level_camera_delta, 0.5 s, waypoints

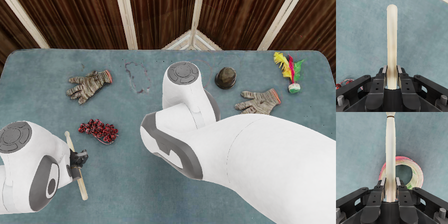R 30 759 271, -2 100 0, -94 -2 -34, 16. L -293 762 127, 0 100 0, -92 0 -40, 16. Camera 852, 1 92 38, 100 -1 0

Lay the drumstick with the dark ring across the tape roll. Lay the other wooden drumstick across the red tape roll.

R493530509500501497484 L500500500500500500484
